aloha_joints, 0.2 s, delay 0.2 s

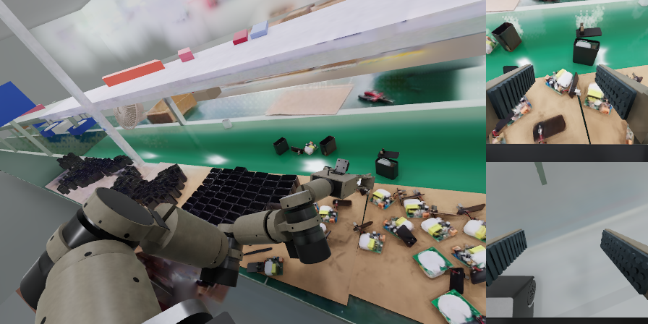R joints 118 -88 68 84 -11 -60 -155, 459 -435 -203, 43 -3 -90, 1 -100 4, 76. L joints -134 -86 149 -112 35 96 -61, 683 346 98, 78 18 -60, 21 -98 -2, 67. Base. Head 55 50. Camera 286 38 619, 30 76 -57, 72 -57 -39
[-2.347, -1.493, 2.598, -1.953, 0.605, 1.679, -1.068, 0.88, 2.061, -1.539, 1.180, 1.461, -0.195, -1.052, -2.707, 1.00, 0.000, 0.000, 0.000, 0.962, 0.873]

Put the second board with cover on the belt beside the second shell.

[-2.094, -1.808, 2.684, -1.869, 0.975, 1.728, -1.012, 0.90, 2.061, -1.539, 1.180, 1.461, -0.195, -1.052, -2.707, 1.00, 0.000, 0.000, 0.000, 0.962, 0.873]
